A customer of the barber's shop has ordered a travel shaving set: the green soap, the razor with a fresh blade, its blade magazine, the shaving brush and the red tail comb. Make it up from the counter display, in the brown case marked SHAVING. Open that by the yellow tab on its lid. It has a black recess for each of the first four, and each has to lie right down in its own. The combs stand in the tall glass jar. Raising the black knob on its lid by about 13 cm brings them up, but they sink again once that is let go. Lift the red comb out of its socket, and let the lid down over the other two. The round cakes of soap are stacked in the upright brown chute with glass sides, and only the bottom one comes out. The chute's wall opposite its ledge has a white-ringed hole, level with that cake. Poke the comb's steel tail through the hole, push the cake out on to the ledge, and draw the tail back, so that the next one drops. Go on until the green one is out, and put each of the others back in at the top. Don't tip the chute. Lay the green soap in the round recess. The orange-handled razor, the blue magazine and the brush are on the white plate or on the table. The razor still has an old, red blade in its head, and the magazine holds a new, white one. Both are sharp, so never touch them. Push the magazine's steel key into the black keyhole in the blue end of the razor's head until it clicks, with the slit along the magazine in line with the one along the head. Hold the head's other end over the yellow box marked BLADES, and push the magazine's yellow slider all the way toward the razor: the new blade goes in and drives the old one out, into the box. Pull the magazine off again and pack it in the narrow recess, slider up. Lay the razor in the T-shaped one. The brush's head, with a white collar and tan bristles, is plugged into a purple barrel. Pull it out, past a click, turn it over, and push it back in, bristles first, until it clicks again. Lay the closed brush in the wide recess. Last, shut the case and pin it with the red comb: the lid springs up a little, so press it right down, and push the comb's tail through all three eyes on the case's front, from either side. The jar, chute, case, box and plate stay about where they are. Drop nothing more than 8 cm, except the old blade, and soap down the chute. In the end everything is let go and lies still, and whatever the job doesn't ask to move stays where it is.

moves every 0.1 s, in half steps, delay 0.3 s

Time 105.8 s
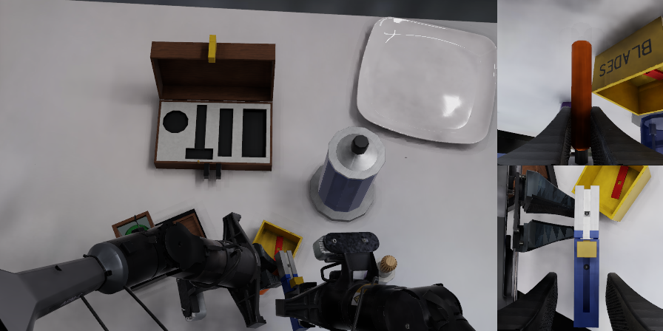C567 R519714293452584524588546513035 L512729304564577503479514597014

R504506498
R504506496
R502506496
R502504496
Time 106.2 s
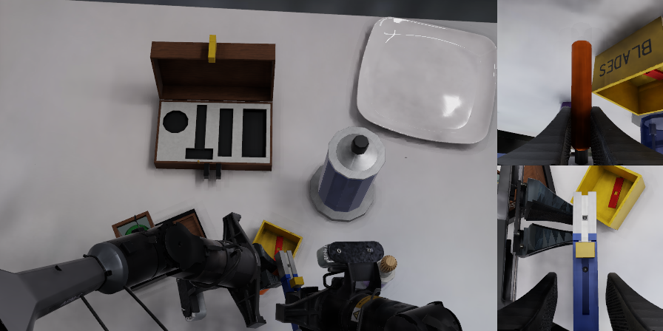C567 R519714294453582532588546512035 L512729304564577503479514597014

R502504496
R502502498
hold
hold
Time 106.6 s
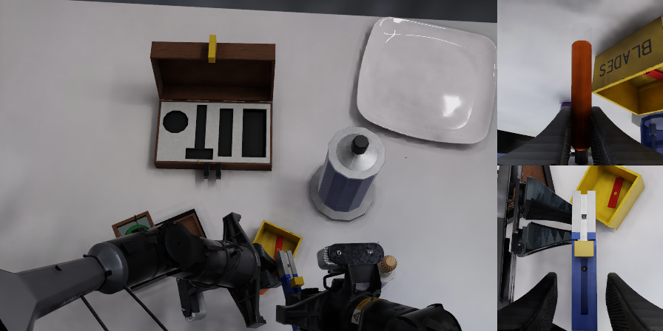C567 R519714293453582532588546513035 L512729304564577503479514597014

hold
R498506502502502500500
R494512502506502500500
R492516505510502499500
R492516505510504499500
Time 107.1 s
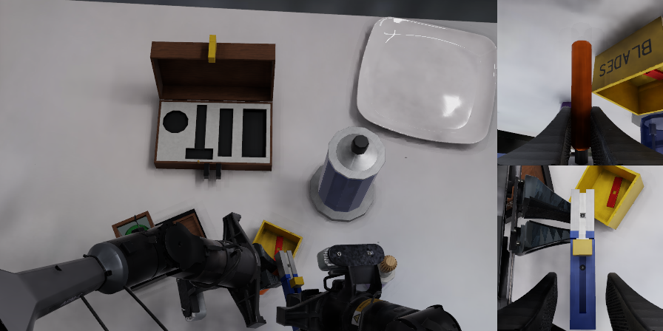C567 R519714293453582532588545513035 L512729304564577503479514597014

R494518506510504499500
R494516506506502498500
R494516506
R496512504
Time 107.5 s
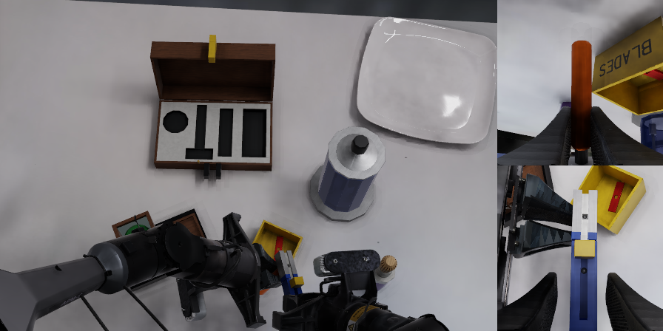C567 R518716293453580537588545515035 L512729304564577503479514597014

R498508502
R500506502
R500506500
R500506500498500498464
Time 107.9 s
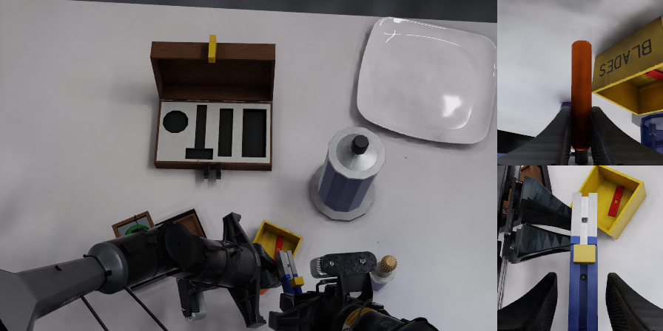C567 R517718294454579540589544515035 L512729304564577503479514597014

R500506500498500498464
R500504500498500500480
R500504500498500500481
R500504500500500500481
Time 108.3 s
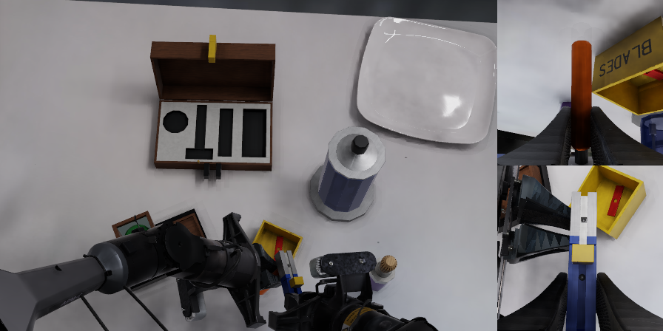C567 R517718294454579540589544515020 L512729304564577503479514597014

hold
hold
hold
hold
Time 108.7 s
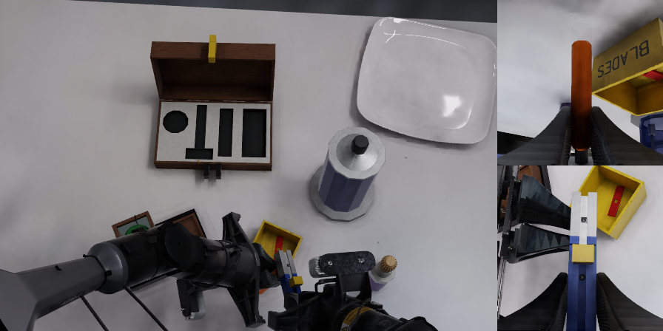C567 R517718294454579540589544515019 L512729304564577503479514597014

hold
R504498500488498497490
R504494502476494496490
R502494500480494496490 L500500500
R502496496488496497490 L500500502
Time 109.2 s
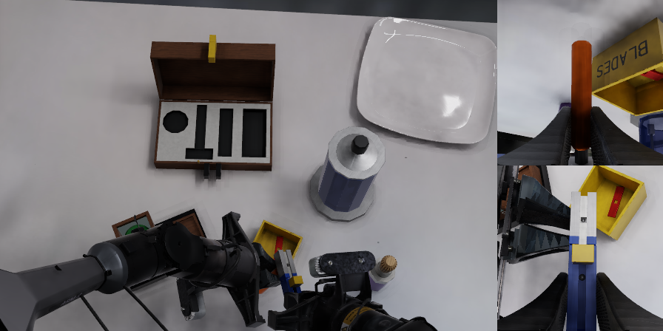C567 R517718295454580539589544515019 L512729304564577503479513597014

R502498494494498498490
R501498492 L500500504
R501498490 L500500504
R503498490 L500500506
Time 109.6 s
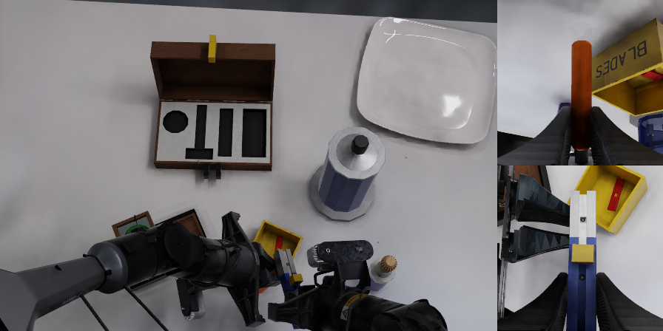C567 R517717295454583532589544514019 L512729304564577503478514597014

R503498488 L501500508
R503496486 L499500510
R503496484 L499500514
R505498482 L497502516
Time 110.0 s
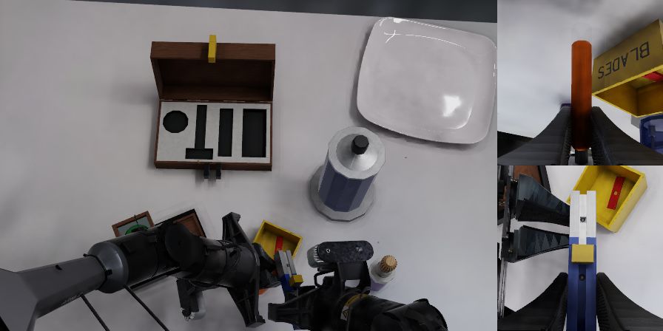C567 R517718295454583531589544513019 L512729304564577502479514597014

R506498475 L495504516
R506498471 L495504516
R506500473 L495504518
R506500473 L493506519502494502490
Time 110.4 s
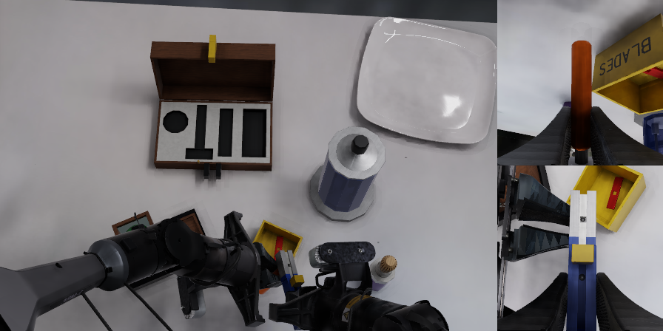C567 R517717294454583532589544512019 L512729304564577501481515597014

R506500473 L495504516
R508498471 L495504514
R506498475 L497502512
R503496486 L498504504
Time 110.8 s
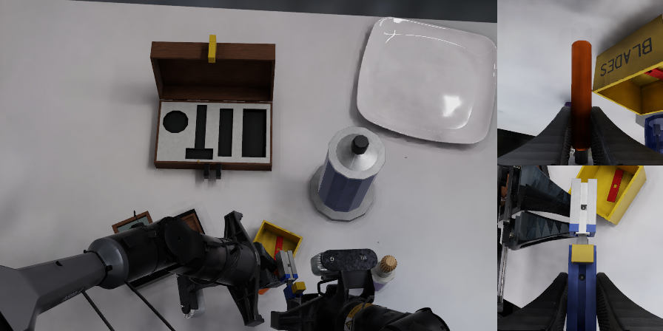C567 R518717292454583532589544513019 L512729304564577500481515597014

R502492496 L500504498
R500490498 L500504496
R500490500 L500504496
R500492500 L500502496
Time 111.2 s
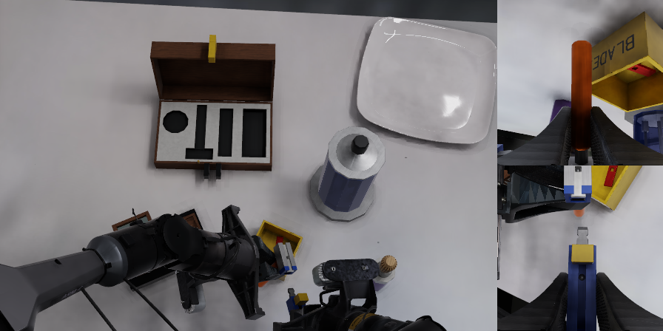C567 R519718288455585529589543512019 L512729307564576504479514597014

R500492500 L500502496
R498494500
R498496500
R498496502
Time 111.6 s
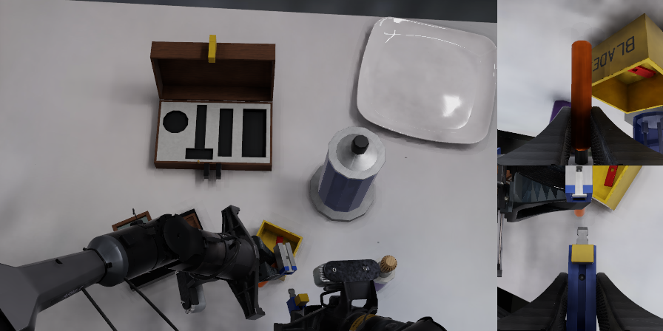C567 R519717288455584530589543512019 L512729307564577503478514597014

R498496502
R498496502
R498496502
hold
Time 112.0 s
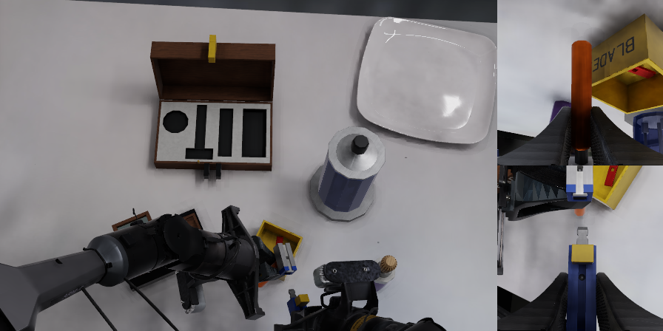C567 R519717288455584530589543512019 L512729307564577503478514597014

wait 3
L502488506502506500490
L505474512504512500490
L498456524510520503490
L489446537515526507490
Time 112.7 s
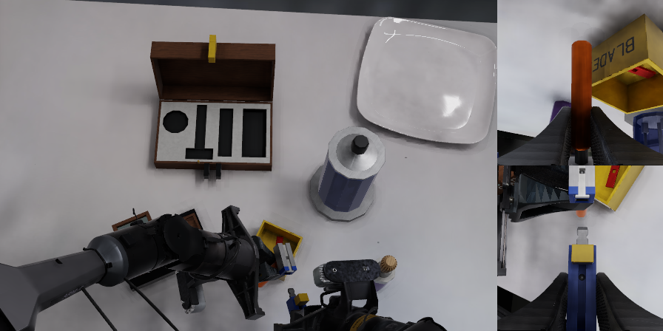C567 R519717288455584530589543513019 L512729307564577503479514597014

L471452546519530513490
L458458549523532518490
L446470548526532520490
L441480547526532522490
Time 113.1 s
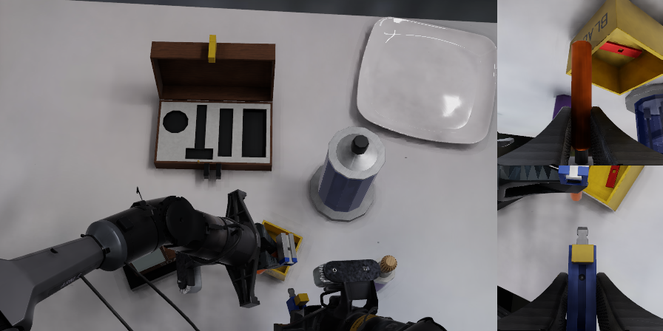C567 R519717288455584530589543513019 L511724311562579500491507599014

L439488545526534522490
L439494543526536520490
R494502523502502496490 L439498543524536520490
R485504545503502492490 L439502541524538520490
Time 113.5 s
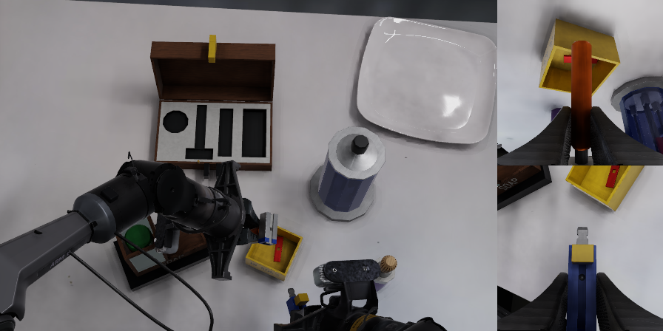C567 R519717288455584530589543513019 L503720319552585499510495599014

R479508568503504488490 L449502536521534516490
R474512582505506488490 L454502532519530515490
R473512588505508488490 L460502531517526513490
R485508563505506492490 L476500522511518509490
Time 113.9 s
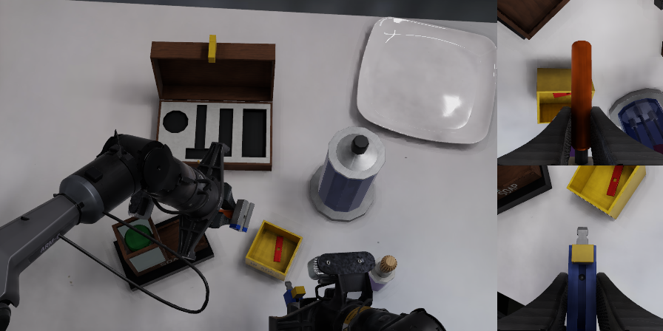C567 R517717292457585530590541513019 L493720326543590501531484594014

R485510561505506492490 L476500522511518509490
R481512570505506490490 L472500524511520509490
R476514584505506488490 L466498529515524511490
R483510566505506492490 L474498524511516509490
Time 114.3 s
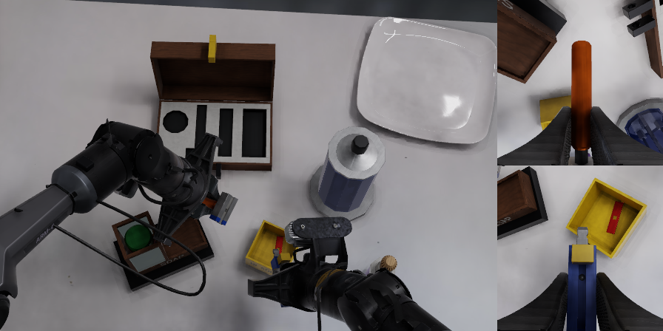C567 R513718303464587533593534512019 L487721330537593503545480587014

R483512564503506492490 L474496524511516509490
R481514570503506490490 L470496526513520511490
R476516582503506488490 L464496531515524513490
R487514559503506492490 L474498526513518509490
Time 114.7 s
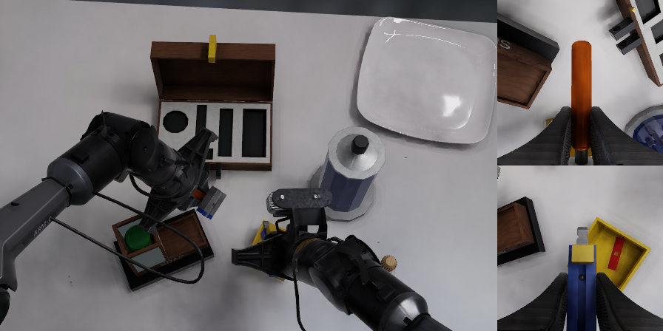C567 R509719314470588536595528511019 L483721334532595505555478581014

R488516557503506490490 L472496526513516509490
R487518565503508488490 L468496531513518511490
R480520580503508488490 L465494535515522513490
R488516557501506490490 L472494528513516509490
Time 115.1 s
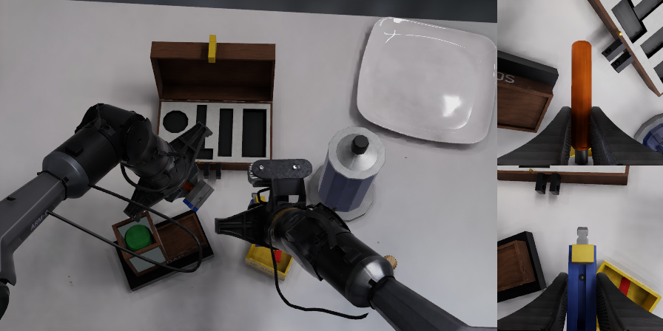C567 R505720326475588539597523510019 L478721337527596507564476573014

R488518557501506490490 L472494526513516509490
R487520565503508488490 L468494531513518511490
R484522577505508488490 L463492535515522515490
R490518557503506490490 L472494528511516511490
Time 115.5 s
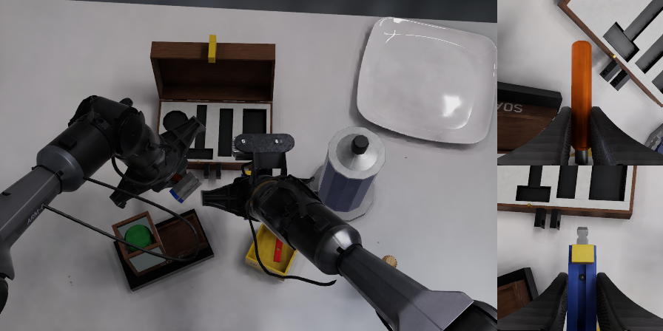C567 R501722337481589542598518507020 L473721341523597511573476564014

R490518557503506490490 L472494528513518511490
R489518565505508488490 L468494531513520513490
R484520577507510485490 L463494535515522515490
R492518557505508490490 L472494528513516511490
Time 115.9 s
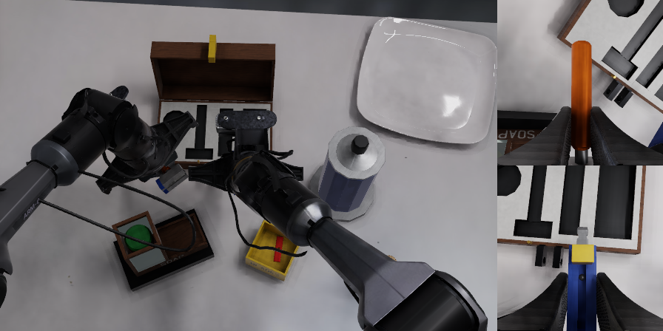C567 R497724347487588545599512505020 L469721346518597515580476555014

R490520555505506490490 L470494530513518511490
R487524563505506488490 L467494535515520513490
R483524567507508487490 L465494539517522513490
R491538545505506490490 L460492547521526516490
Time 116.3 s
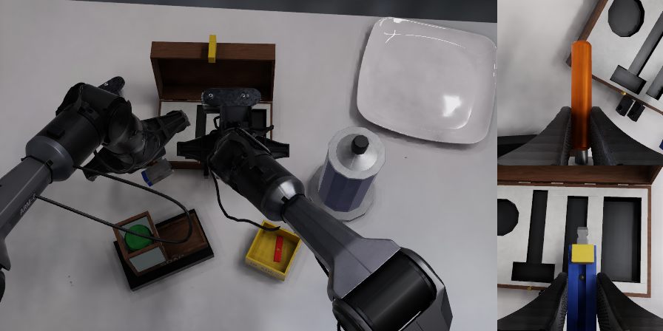C567 R494727359494587549600506502020 L463721349513598518587480545014

R498550524502504494490 L456492554523532518490
R501540510 L450494556526536520490
R498524504 L452496554524536520490
R496506504 L465496541519526515490
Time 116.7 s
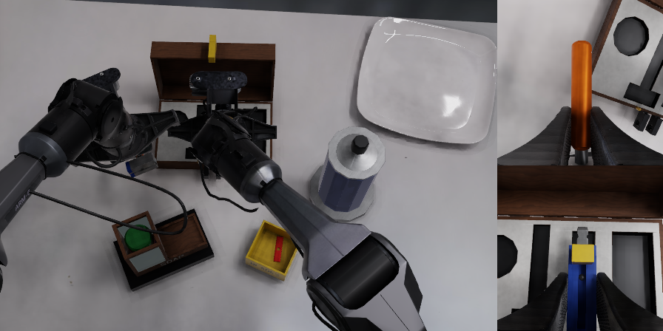C567 R491731368500585553600501499020 L457721354508597523594485531014

R496500504 L473498534515520513490
R496500504 L476498530513518511490
R496502502 L476498528513516509490
L478496526513514509490
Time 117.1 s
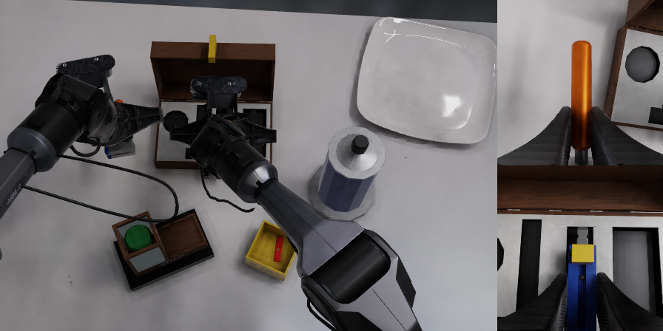C567 R492735369502586551600500498020 L450720361504595532599492513014

L484496521511512507490
L485496519510510505490
L485496519508510505490
L485496519508508505490
